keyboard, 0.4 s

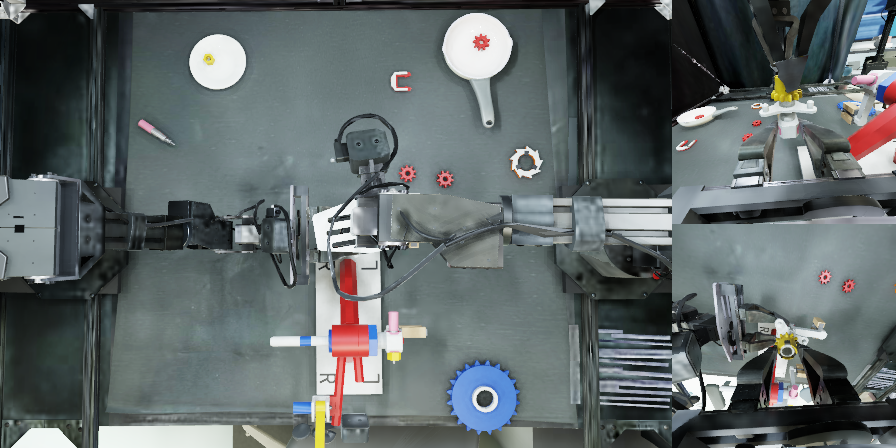R 38 662 27, -5 100 1, 99 5 15, 29. L 32 729 27, 100 0 0, 0 0 -100, 28. Camera 832, -1 100 6, 100 1 0

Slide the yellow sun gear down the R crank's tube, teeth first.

R> f2 s1 x4 L> r1 x28
